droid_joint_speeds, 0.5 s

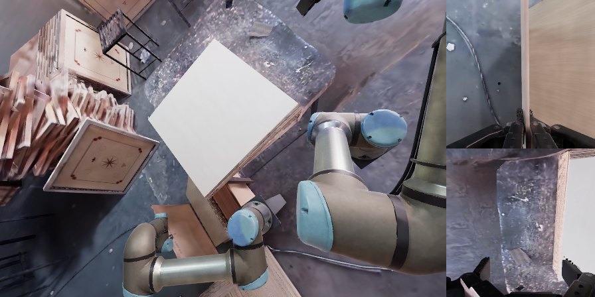R joints 44 -127 111 -95 -71 -41, 370 -344 402, 46 1 -89, 1 100 2, 88. L joints 151 -20 81 -160 -85 -119, 212 996 -277, -1 18 -98, 2 -98 -18, 5. Camera 2 -2 909, 37 22 -90, -54 -74 -40

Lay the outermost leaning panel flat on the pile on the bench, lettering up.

[0.00, 0.00, 0.00, 0.00, 0.00, 0.00, 0.00, 0.00, -0.35, 0.15, 0.19, 0.00, 0.00, 1.00]
